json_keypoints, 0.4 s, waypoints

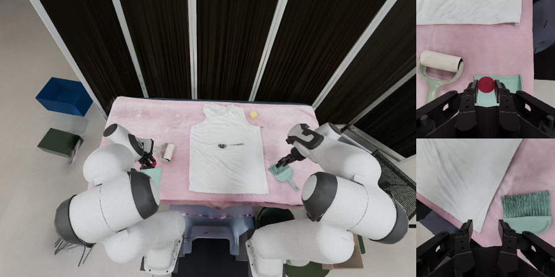R 370 -331 148, -12 38 -92, 42 -82 -39, 42. L 340 344 138, 0 -32 -95, -100 -6 2, 26. Camera -89 50 1164, 50 1 -86, 6 -100 2
{"right": {"points": [384.3, -377.0, 258.0, 357.2, -306.0, 160.2, 383.2, -356.5, 135.8]}, "left": {"points": [340.1, 381.5, 251.5, 316.8, 342.2, 138.2, 363.0, 345.2, 137.1]}}

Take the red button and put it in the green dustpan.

{"right": {"points": [332.5, -421.1, 226.5, 312.6, -385.6, 109.4, 346.4, -437.6, 104.5]}, "left": {"points": [298.4, 394.1, 202.8, 288.8, 393.8, 82.7, 308.9, 394.8, 82.8]}}
